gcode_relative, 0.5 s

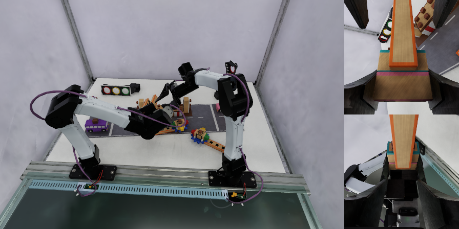R 254 20 201, -21 86 -46, -19 -50 -85, 54. L 229 98 157, 96 10 -27, -18 -51 -84, 63. Camera -459 -83 819, 72 5 -69, 6 -100 -1

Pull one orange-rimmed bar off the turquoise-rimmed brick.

T1 G91 G1 X-2.5 Y13.3 Z-9.2 A0.0 B-0.2 C-0.1 S53.6
T2 G91 G1 X0.0 Y0.1 Z-0.5 A0.0 B0.0 C0.0 S21.7
